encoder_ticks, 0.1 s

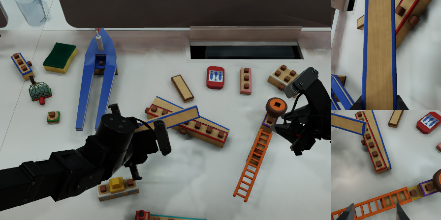R joints -7 78 67 -49 -37 -41, 337 -236 196, 43 55 -71, 72 -68 -9, 41. L joints -41 91 47 8 -17 50, 362 64 105, 74 -28 -60, -67 -28 -69, 31. Camera -3 -8 719, 57 2 -82, 3 -100 0
1966,2937,2812,1495,1624,1578,41,1587,3078,2584,2142,1858,2618,31

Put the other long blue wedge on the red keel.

2028,2998,2888,1425,1630,1561,40,1587,3063,2566,2179,1885,2702,0
